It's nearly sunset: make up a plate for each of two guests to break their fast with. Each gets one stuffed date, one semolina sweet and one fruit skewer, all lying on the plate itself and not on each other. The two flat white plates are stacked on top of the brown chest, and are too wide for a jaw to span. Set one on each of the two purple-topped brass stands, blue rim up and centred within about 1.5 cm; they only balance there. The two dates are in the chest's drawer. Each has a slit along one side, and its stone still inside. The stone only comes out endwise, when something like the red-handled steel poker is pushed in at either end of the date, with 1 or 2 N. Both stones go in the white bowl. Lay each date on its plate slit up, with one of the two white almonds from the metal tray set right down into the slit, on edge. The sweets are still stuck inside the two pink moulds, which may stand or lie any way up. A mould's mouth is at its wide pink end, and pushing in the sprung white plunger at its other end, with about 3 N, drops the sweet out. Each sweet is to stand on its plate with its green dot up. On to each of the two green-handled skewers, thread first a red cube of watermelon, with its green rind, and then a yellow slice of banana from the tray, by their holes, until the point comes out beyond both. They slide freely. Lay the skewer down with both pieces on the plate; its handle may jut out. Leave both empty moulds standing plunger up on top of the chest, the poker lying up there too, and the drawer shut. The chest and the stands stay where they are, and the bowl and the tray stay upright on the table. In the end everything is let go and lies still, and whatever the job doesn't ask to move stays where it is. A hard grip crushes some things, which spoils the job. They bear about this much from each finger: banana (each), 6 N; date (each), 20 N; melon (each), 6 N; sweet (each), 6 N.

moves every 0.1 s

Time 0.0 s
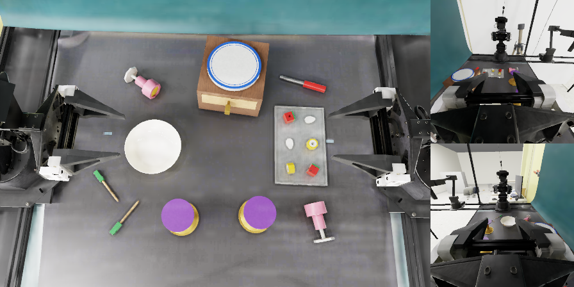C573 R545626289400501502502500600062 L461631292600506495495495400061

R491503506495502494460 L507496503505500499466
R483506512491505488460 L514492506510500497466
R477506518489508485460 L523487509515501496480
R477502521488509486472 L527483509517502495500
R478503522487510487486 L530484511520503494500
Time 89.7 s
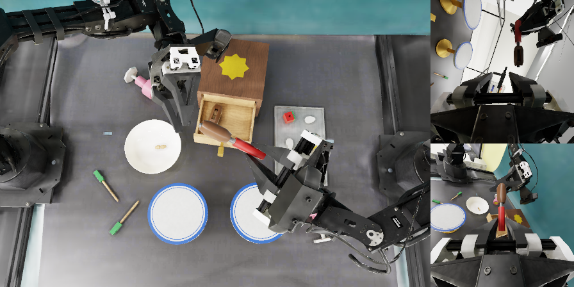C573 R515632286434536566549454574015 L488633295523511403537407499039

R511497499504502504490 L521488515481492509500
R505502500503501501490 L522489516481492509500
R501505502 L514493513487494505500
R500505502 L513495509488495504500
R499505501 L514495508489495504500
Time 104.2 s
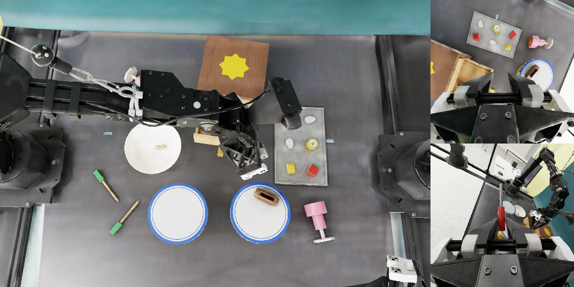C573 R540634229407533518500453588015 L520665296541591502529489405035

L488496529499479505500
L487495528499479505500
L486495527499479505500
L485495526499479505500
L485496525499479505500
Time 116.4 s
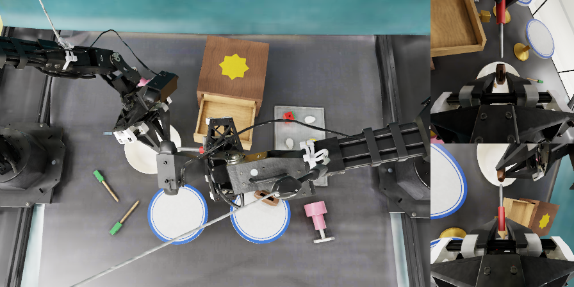C573 R499668296481589542496456590015 L471686301544565438456455422023

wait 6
R499503500
R499506501
R496507501
R494508502
R492509503
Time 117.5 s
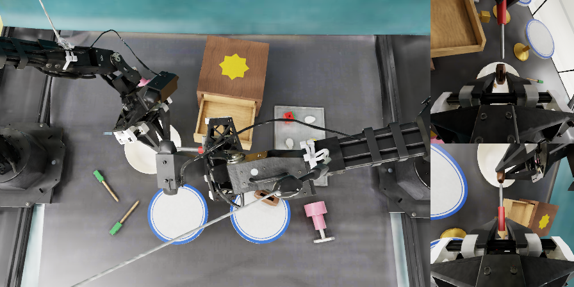C573 R498668296480588542496456590015 L472686301544565438456456422023

R493509502
R496508502
R497507501
R497507501
R497507501
R497507501
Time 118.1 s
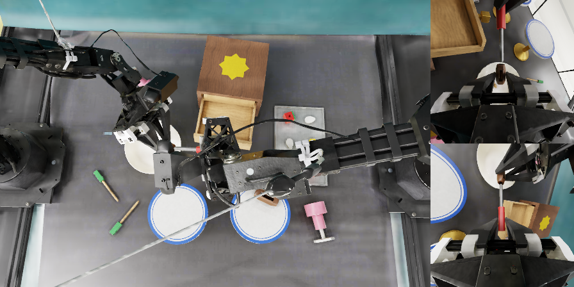C573 R497670296480589542496456590015 L472686301544565438456456422023

R498504501
R499502500
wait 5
R500500501
hold
R499500501
R498501501
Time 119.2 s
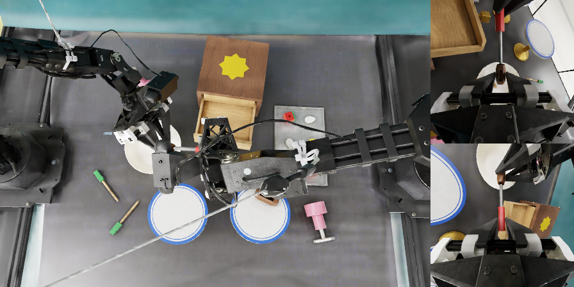C573 R496670296481589542496456590015 L472686301544565438456456422023

R498502501
R498501501
R498502501500500501490
R497502501
R498502501
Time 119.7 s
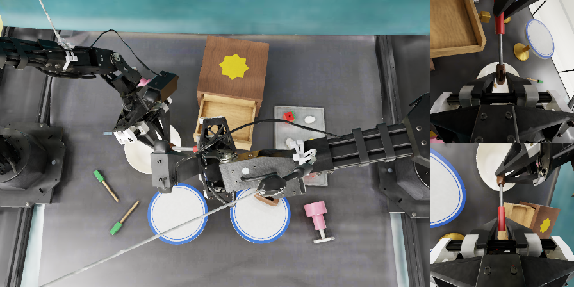C573 R496671297480588542496456590015 L472686301544565438456456422023

R500502500
hold
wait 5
R498502501
R495504502
R494505502
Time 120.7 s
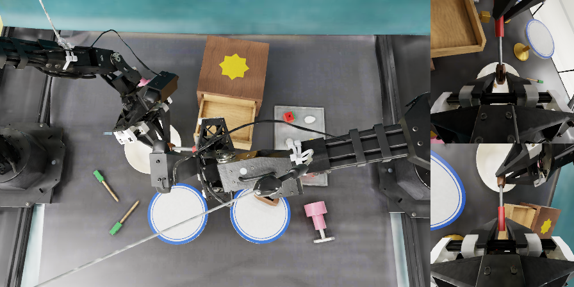C573 R495672297480588542496456590015 L472686301544565438456456422023

R495502502
R495503502
R494503502
R493504502
R495504502
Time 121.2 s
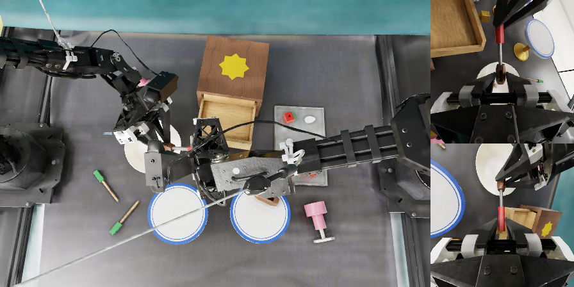C573 R492674298479588542497456590015 L472686301544565438456456422023

R495503501
R494504502
R493504503
R495503502
R496503503
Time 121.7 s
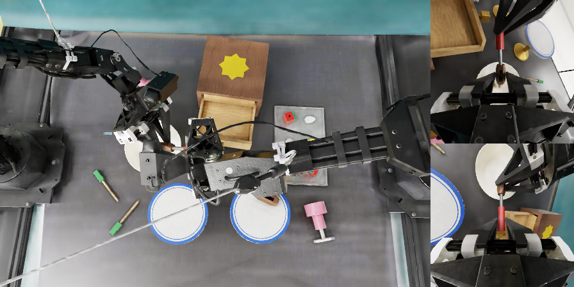C573 R490675298479588542497456590015 L472686301544565438456456422023

R495504502
R493504503
R495503502
R495503502
R495504503
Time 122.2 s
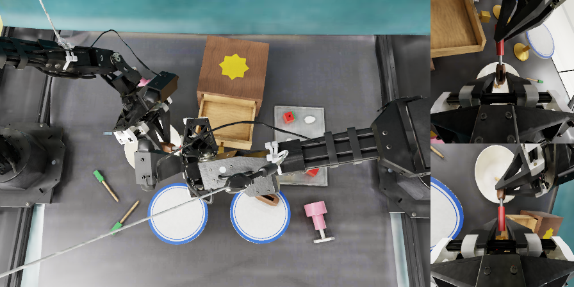C573 R487676299479588542497456590015 L472686301544565438456456422023

R494505503
R496504502
R498502502
R500501501
hold
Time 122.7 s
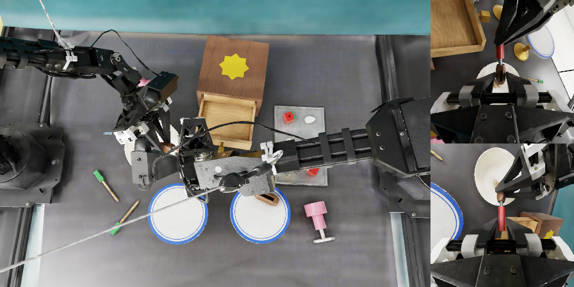C573 R486677299479588542497456590015 L472686301544565438456456422023

R501501502
hold
hold
hold
hold
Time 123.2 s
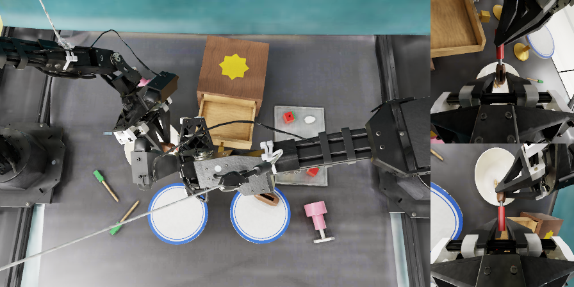C573 R486677299479588542496456590015 L472686301544565438456456422023

R509496499
R518491497
R524488495
R525487494 L498501499
R522487494 L498501499
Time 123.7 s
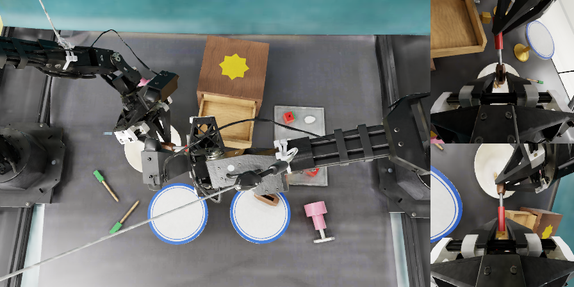C573 R491675299480588542496456590015 L472686301544565438456456422023

R515489495 L498500500
R513490495
R512490495
R512490495
R512492495
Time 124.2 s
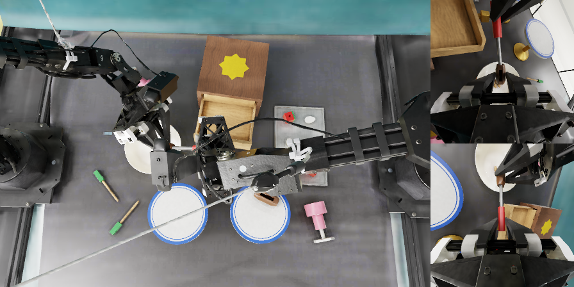C573 R495673298480589542496457590015 L471686301543565438456456422023

R512491495
R512491495
R510491495
R508493495
R505494495
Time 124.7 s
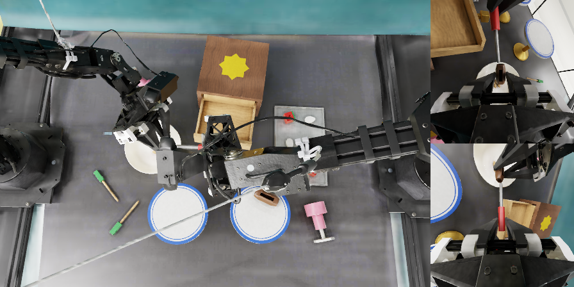C573 R498671298481589542496456590015 L471686300543565438455456422023

R504495495
R503494495
R503495494
R502495496
R502498496
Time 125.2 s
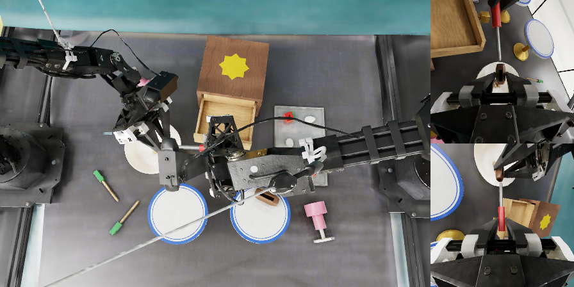C573 R499670297480588542497456590015 L471685300543565438455456422023

R501499497
hold
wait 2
R507494501499500501490
R515488503
R510484517496499505490
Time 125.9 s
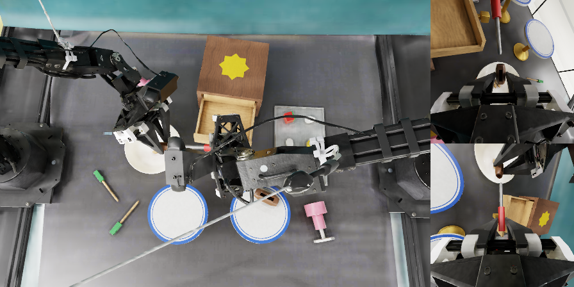C573 R502667297478588541496457590015 L472685301544565438455456422023

R502485529493499507490
R498487539492500508490
R499490545490501509490
R502493544489500510490
R502495538490500510490
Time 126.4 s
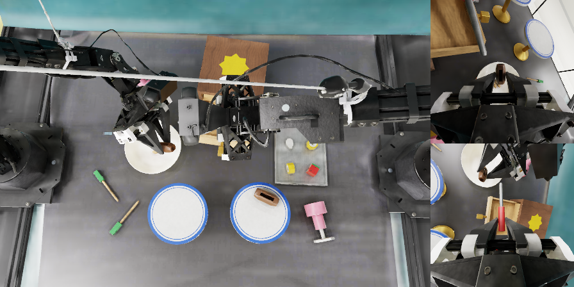C573 R502662312465589529499469595015 L472685301544565438455456422023

R505494537490500511490 L499491500
R508495538489499511490 L498481500
R507497530491500509490 L498481500
R510498528491502509490 L508478496507504501500
R512499525490500510490 L518474493512507502500
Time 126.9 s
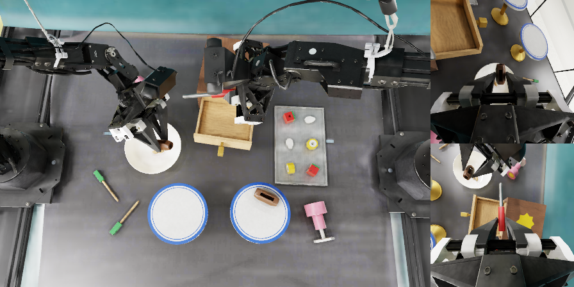C573 R506659324452586516499481598014 L472679300541568440456457421023

R509499518492500508490 L518478491510508500500
R512501522491502507490 L520482488512509501500
R515501520490501508490 L524484487514509502500
R518504519489501509490 L528482479517511502500
R520507520489502509490 L527482476518512502500
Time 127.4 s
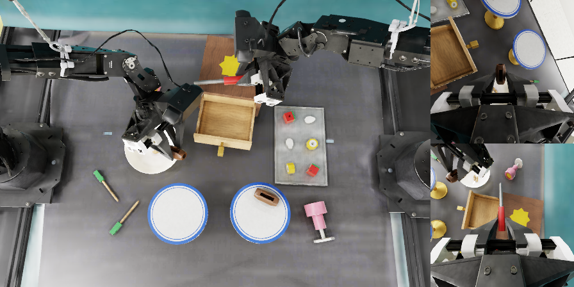C573 R513659332442581505498493600014 L480672293530581449447470421023

R517516516491502509490 L524483474518512502500
R514526513492502508490 L522485473518512502500
R507529509494503505490 L518487471518512502500
R503530506495504502490 L515487469518512503500
R500524504496503499490 L511486468518511502500
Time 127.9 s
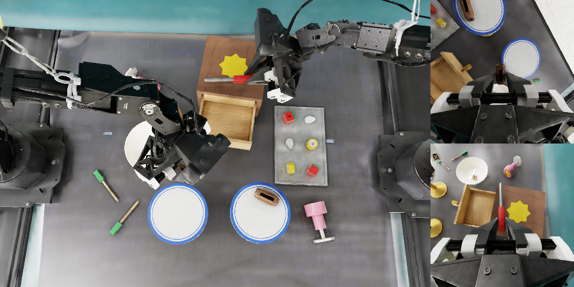C573 R518666335435576500499499600014 L486666280517593468434487426023

R500517503497502499490 L508488469517510502500
R501511503498502499490 L506492479511507501500
R501510504 L505501484509506501500
R501510503498502499490 L505508488508504500500
R500509503 L505509487507504500500
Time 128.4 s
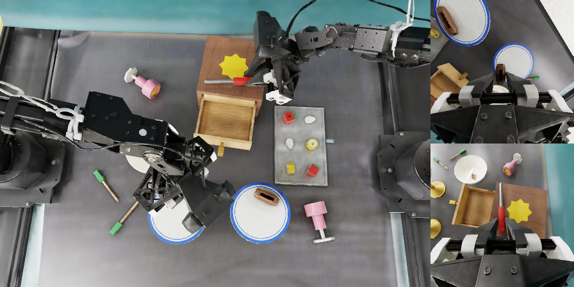C573 R518668335435576500500500600014 L485667271511598482427495432023

R500507503 L505507487506504499500
R501505502 L506504492504502499500
R501502502 L507504496502500498500
R501502501 L507505498
L506507499
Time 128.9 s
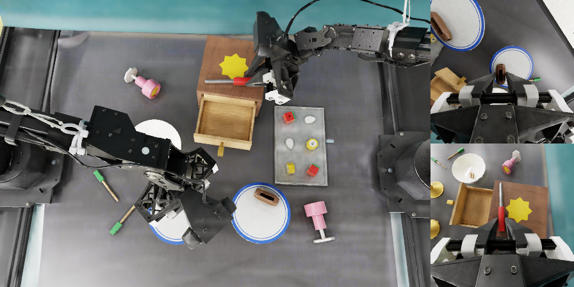C573 R518669336435576500501501600014 L486669269511598485425498434023

L504509499
L502510498
L502508499
L503505499
L503503498
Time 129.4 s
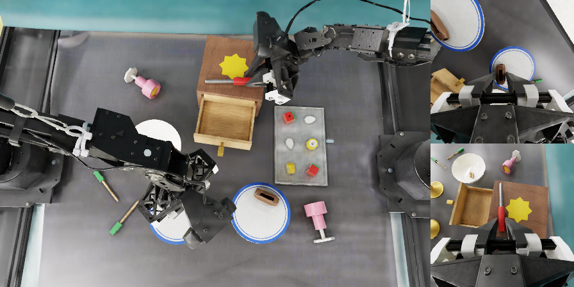C573 R518669336435576500501501600014 L486672269511598485426498433023

L503502498
L502502499
L502502499
L502501498
L502501499
hold
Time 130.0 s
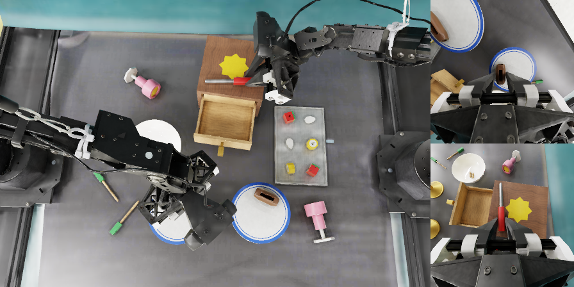C573 R518669336435576500501501600014 L486673269511598486425499433023

hold
hold
L501498500
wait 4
R499500499500499500516 L501499500500500500514
R499500499500499500516 L501499500500500500512
R500499500500500500513 L500499500500500500507
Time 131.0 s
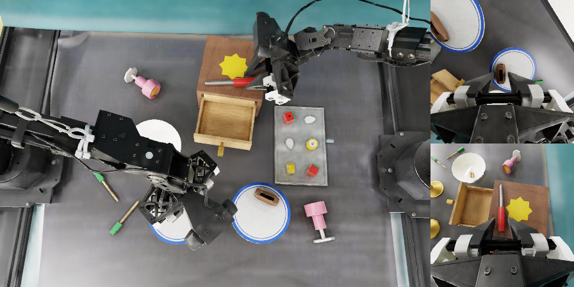C573 R518670336435576500501501600028 L486672269512598486426499433035

hold
hold
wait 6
R504490500 L500489500
R509480500 L500478501
R513473502 L504469506500496500500
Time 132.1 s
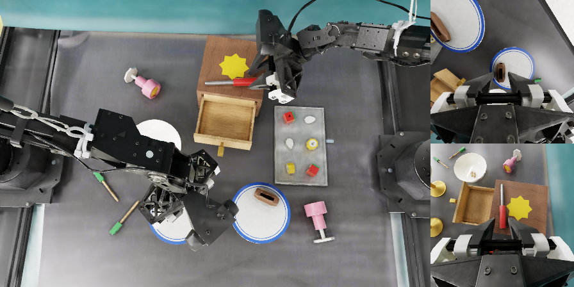C573 R520667335436577499501502600029 L486669269510599486426498433035

R515471503 L507463511501492500500
R518477509501503501500 L515476519502487500465
R519483514501505500500 L521492527502482500465
R521491518500507500500 L524507531502480502479
R523496520500507500500 L523513532502479503500
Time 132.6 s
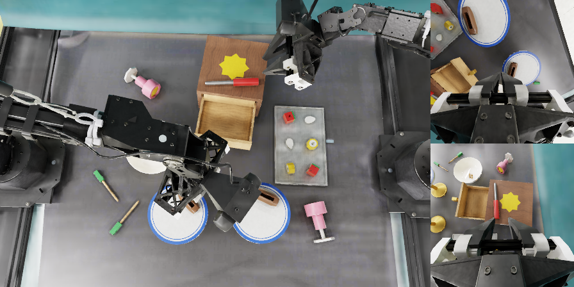C573 R528659340436576504507501600029 L494664276511599491442499418000

R524500519500508500500 L522514532503479503500
R524501519500508500500 L521514533503480503500
R521501515500507500500 L516520527502485502500
R517501512500506500500 L510523521501490501500
R514501508500504500500 L507522515501494501500
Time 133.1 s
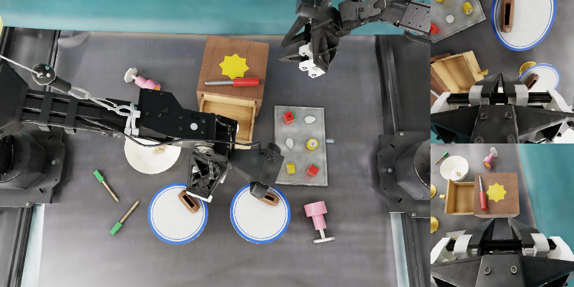C573 R537659348436577511518501598029 L501672285509600496463499407000

R511501506500503500500 L504519511501495501500
R508501505 L502515509501496501500
R508501504500502500500 L500512508
R508501504500503500500 L498511508
R509501504 L497511508
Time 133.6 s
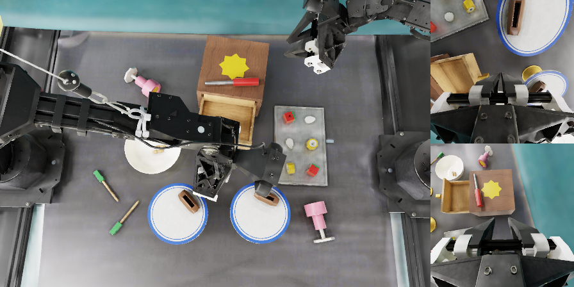C573 R540659350437577513522502598029 L503677286509600497465500406000

R509501504500503500500 L496511508
R509501504 L497510508
R509502504500503500500 L497509508
R507502503 L497509507
R504502501 L496507507
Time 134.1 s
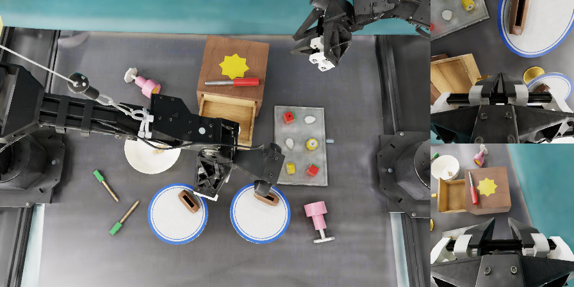C573 R543659352438577515525502597029 L503680287509600497466500406000

R502501501 L496505507
R502502500 L496504506
R502501500 L497503506
L497503506
L497502505
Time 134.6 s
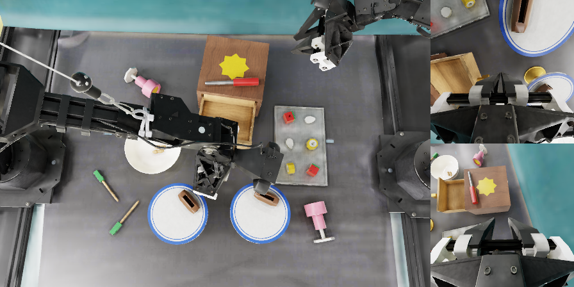C573 R544659352438577515526502597029 L502681288508600497466500406000

L499501504
hold
hold
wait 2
L501500512
L504501524
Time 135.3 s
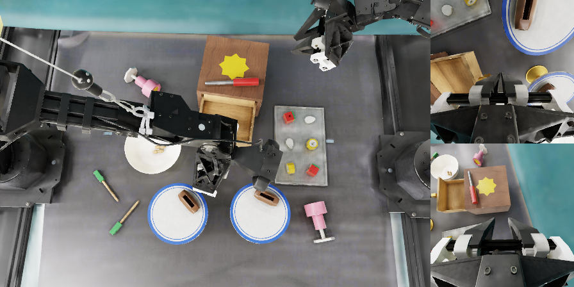C573 R544659352438577515526502597029 L502681290508600497466500406000

L505500533
L507499535
L508498535
L509498536
L509498534
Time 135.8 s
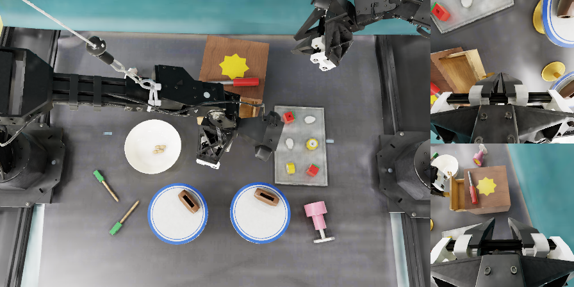C573 R544659352438577515526502597029 L504682304507600497466500406000

L508497530
L508498524500500498500
L506497515
L505497513
L506497512
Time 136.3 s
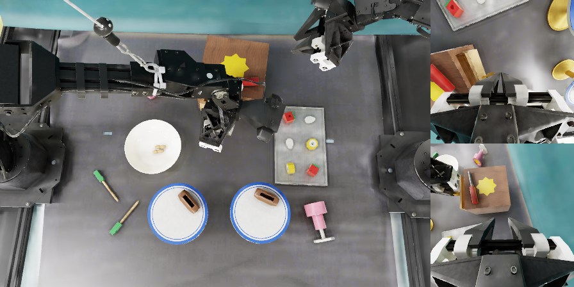C573 R544659352438577515526502597029 L505682312507600497466500406000

L506496513
L505497513
L505497512
L505497512
L505497511
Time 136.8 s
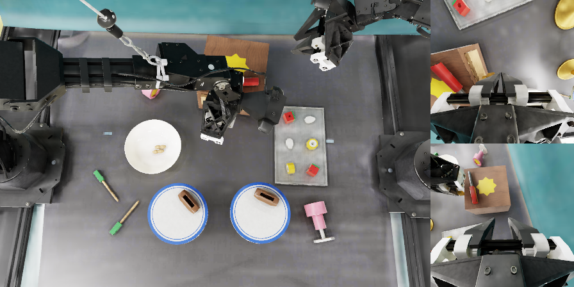C573 R544659352438577515526502597029 L506682316507600497466500406000

L505496509
L504497506
L504496504
L504496504
L504496504
L504496503
